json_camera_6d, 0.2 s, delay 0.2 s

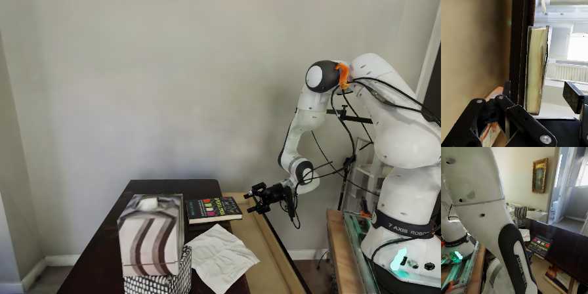R 116 250 939, -94 30 -17, -23 -91 -33, 70. Camera 507, 5 -96 -26
{"arm": {"position": [0.116, 0.250, 0.939], "rotation": [0.250, 0.275, -0.928, -0.231, -0.914, -0.333], "gripper": 0.070}}

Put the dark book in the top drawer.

{"arm": {"position": [0.114, 0.248, 0.939], "rotation": [0.259, 0.266, -0.929, -0.206, -0.924, -0.322], "gripper": 0.070}}
